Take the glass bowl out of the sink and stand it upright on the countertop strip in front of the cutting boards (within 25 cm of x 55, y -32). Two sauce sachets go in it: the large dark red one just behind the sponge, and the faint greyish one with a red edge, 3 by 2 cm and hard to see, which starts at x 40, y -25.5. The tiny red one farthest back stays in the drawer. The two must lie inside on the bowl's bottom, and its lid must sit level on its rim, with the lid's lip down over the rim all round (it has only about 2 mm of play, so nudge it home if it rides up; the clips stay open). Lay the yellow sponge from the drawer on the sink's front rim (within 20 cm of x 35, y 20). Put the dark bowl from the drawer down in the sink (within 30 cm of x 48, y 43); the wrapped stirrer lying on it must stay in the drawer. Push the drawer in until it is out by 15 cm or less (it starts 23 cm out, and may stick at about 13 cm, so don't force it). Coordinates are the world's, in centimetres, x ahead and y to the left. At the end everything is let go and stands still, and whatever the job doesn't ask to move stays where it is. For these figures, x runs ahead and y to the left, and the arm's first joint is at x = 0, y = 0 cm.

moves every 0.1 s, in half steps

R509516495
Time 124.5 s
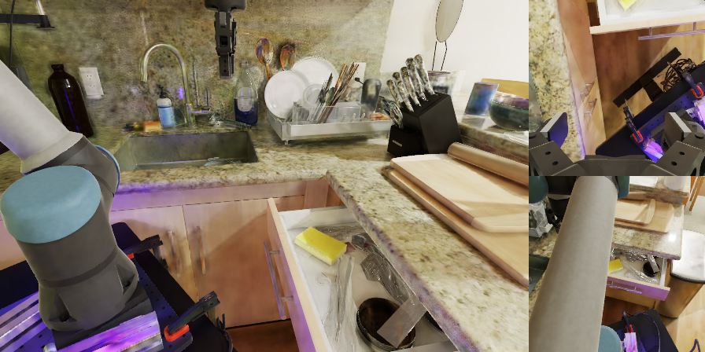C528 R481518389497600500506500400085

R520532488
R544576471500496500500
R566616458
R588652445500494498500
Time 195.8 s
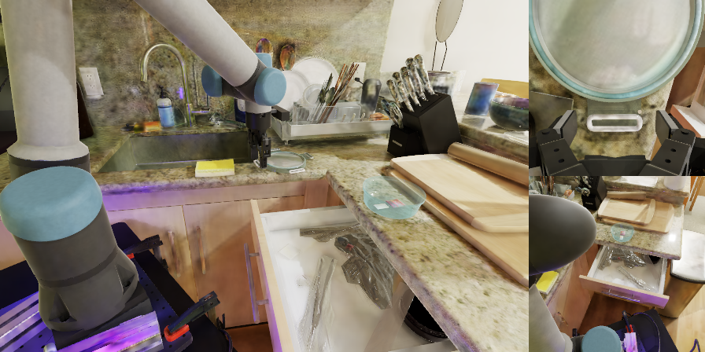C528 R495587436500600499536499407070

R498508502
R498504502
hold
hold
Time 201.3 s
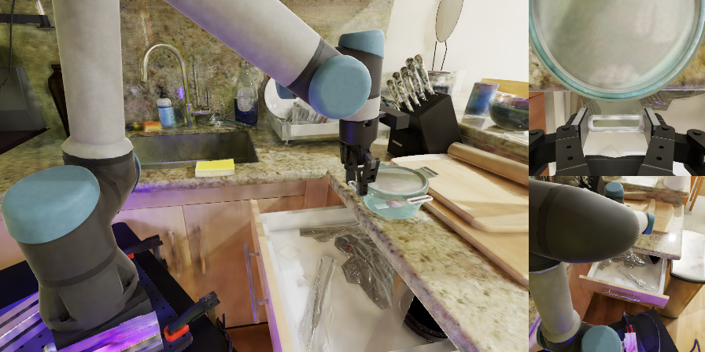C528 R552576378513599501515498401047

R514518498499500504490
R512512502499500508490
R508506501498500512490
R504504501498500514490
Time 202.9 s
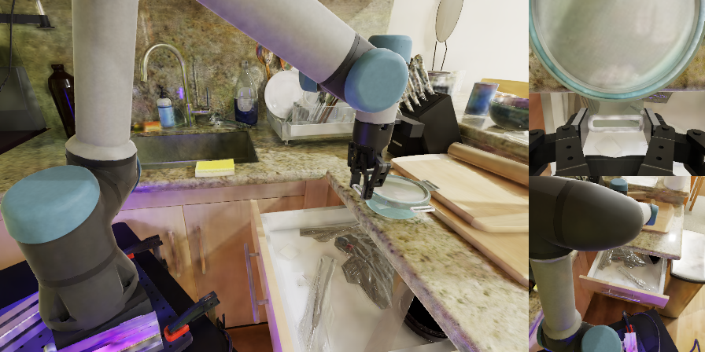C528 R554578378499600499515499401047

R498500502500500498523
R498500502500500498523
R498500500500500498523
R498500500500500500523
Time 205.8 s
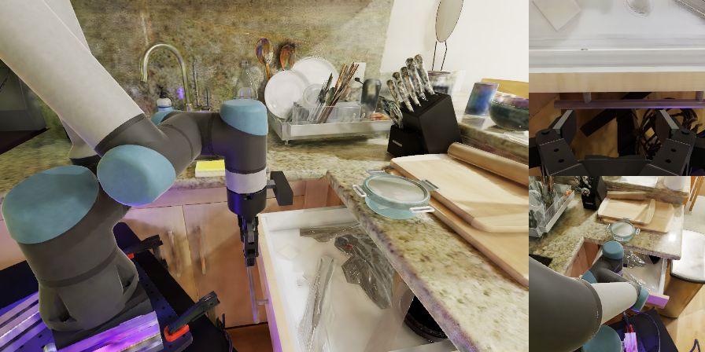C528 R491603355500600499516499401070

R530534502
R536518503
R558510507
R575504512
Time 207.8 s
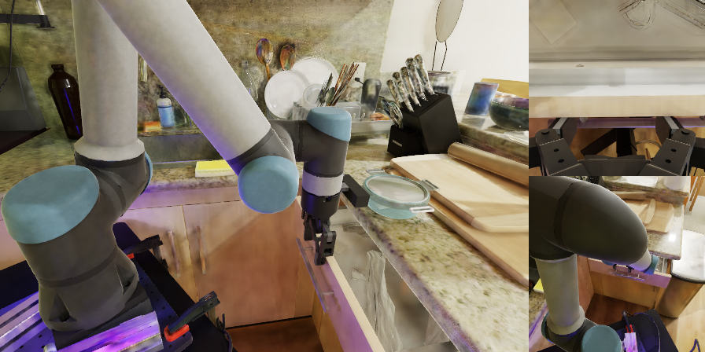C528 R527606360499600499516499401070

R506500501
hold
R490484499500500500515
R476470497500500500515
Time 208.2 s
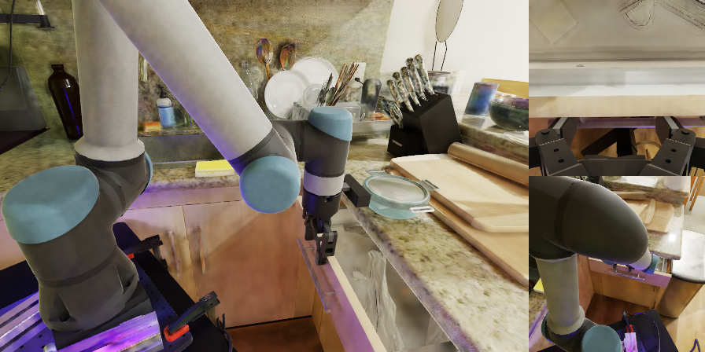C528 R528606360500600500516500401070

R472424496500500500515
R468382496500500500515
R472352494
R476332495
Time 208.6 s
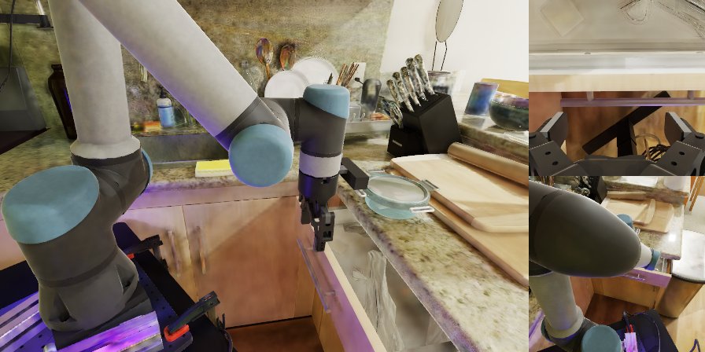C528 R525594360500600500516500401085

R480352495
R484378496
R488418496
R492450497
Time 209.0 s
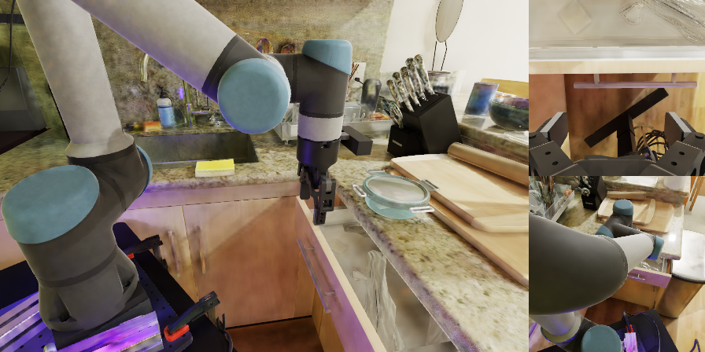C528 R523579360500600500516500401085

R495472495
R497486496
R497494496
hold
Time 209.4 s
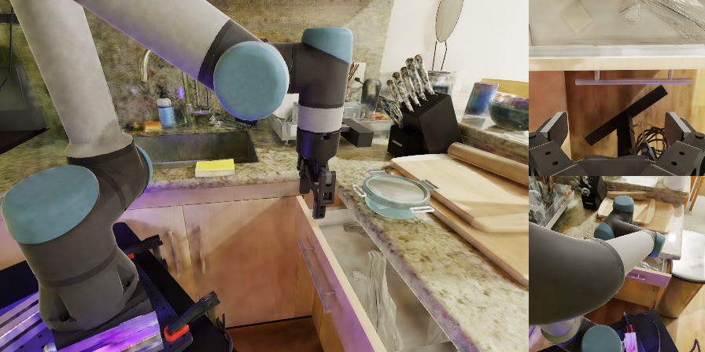C528 R523576359500600500516500401085

hold
R500506500
R500506500
R500506502
R500506502
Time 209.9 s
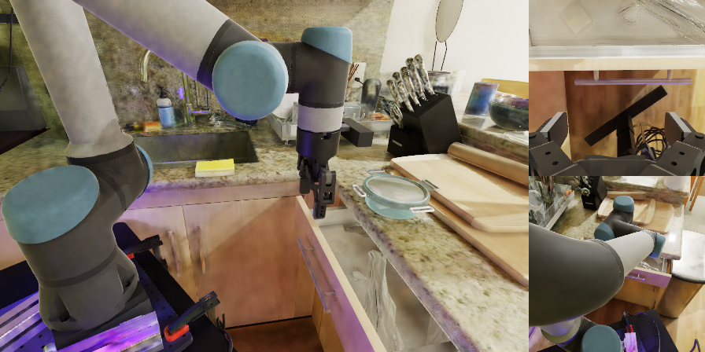C528 R523576359500600500516500401085

R498504502
hold
hold
hold
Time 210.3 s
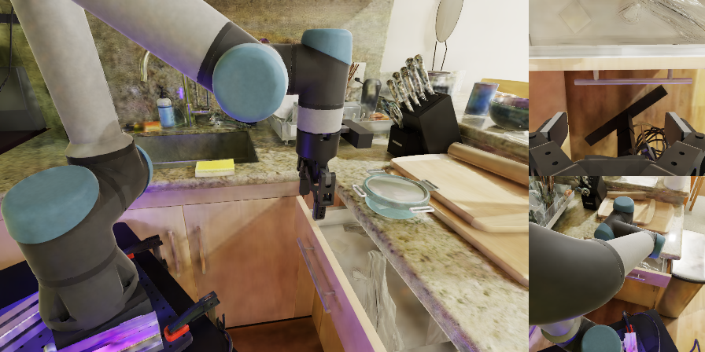C528 R523576359500600500515500401085

hold
hold
hold
hold
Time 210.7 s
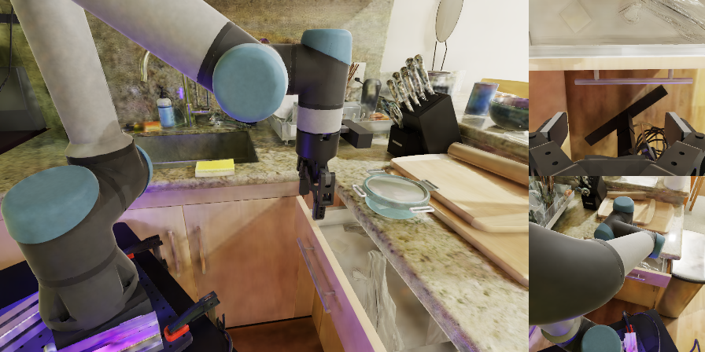C528 R523576359500600500515500401085

hold
hold
hold
hold
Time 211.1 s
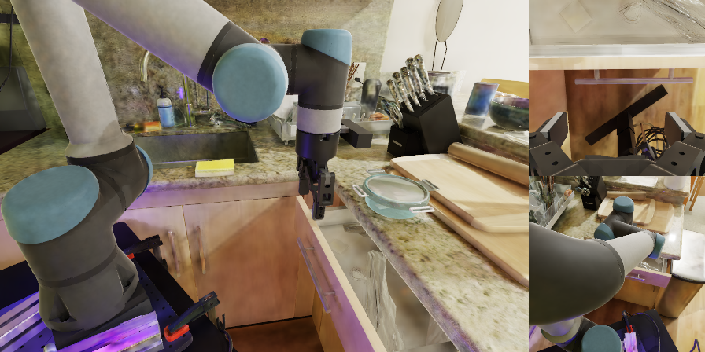C528 R523576359500600500516500401085

hold
hold
hold
hold
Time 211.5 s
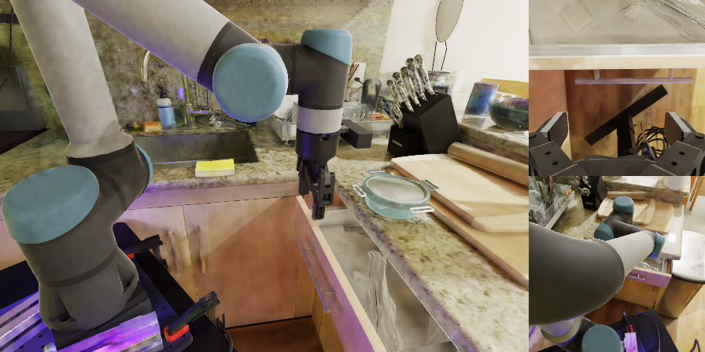C528 R523576359500600500516500401085

done
